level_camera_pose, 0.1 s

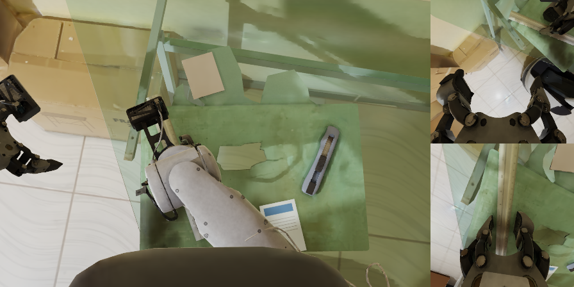R -80 1028 215, -14 93 35, 91 -2 41, 45. L -311 913 222, 45 81 39, 65 0 -76, 120. Camera 1047, 0 97 22, 100 0 0
R480757304486593535591498541045 L422728305545581539565500424120

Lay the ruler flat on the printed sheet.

R480758304486593535591498541001 L422728305545581539565500424121
